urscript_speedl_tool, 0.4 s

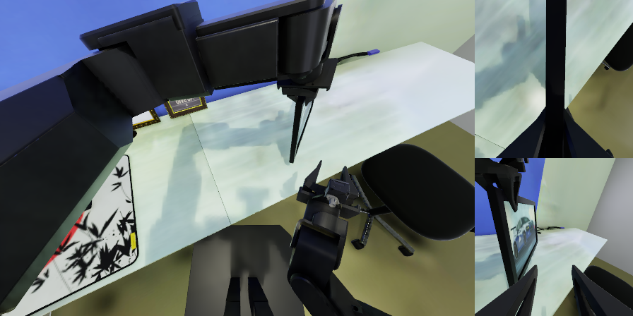R 211 293 141, 44 -9 89, 86 -24 -45, 44. L 168 242 311, 35 91 20, 87 -24 -43, 15. Base. Camera 495, -1 86 50, 100 1 0

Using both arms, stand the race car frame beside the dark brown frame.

speedl(in_tool([0.000, 0.000, 0.000, 0.00, 0.00, 0.00]), a=5) # right
rq_move(141) # right
speedl(in_tool([0.000, 0.000, 0.000, 0.00, 0.00, 0.00]), a=5) # left
rq_move(255) # left
set_base([-0.009, -0.010, -0.087])
